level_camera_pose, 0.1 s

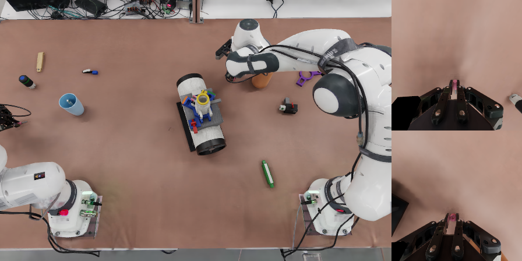R 186 1005 663, -1 100 1, 66 0 75, 19. L -842 1001 414, 11 99 3, -36 1 93, 11. Camera 1038, 0 94 35, 100 0 0
R546751416499600501566500575019 L289750353511599503464501593011

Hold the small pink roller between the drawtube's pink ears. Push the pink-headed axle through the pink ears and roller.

R546730414499600500566500575000 L300733355512599504465500594000
